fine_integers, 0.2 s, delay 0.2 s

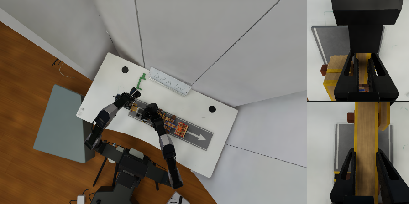R 353 109 128, 0 70 -72, 100 1 0, 31. L 384 207 96, 2 0 -100, 100 0 2, 16. Camera 330 -4 1430, 10 4 -99, 41 -91 0
35317,10866,12761,-17565,-17794,-7198,3127,38359,20672,9615,22151,22091,297,1569

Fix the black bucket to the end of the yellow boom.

37583,10283,13471,-17990,-17732,-8116,0,35629,20715,9263,23020,22291,-692,0
